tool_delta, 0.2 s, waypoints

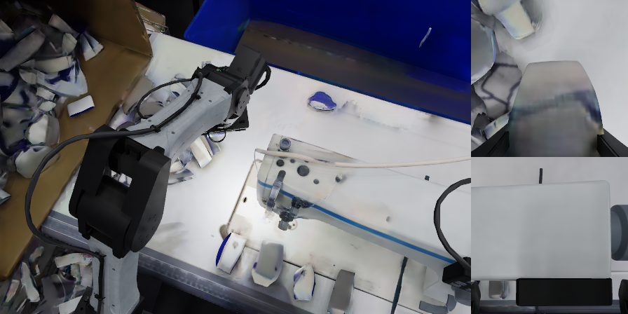R 362 503 104, 16 89 44, 94 0 -35, 98. L -40 734 436, -16 92 35, 98 10 18, 51. Camera 812, 0 90 43, 100 0 0

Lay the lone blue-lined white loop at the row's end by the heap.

R500500500500500500501 L449471459490505514496
